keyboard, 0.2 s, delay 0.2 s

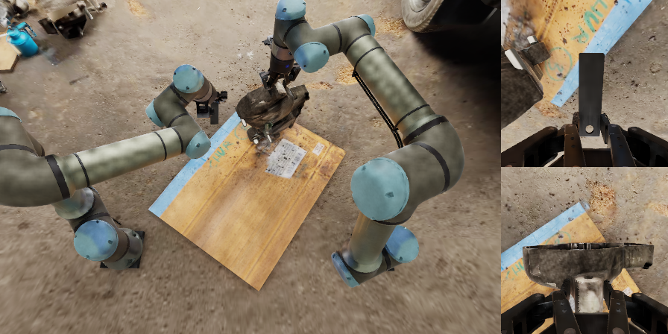R 106 790 656, -1 100 0, 94 1 35, 48. L -128 872 666, 12 89 44, -99 12 2, 31. Camera 1117, 1 91 41, 100 -1 0

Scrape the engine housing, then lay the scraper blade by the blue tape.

R> x36 L> x30
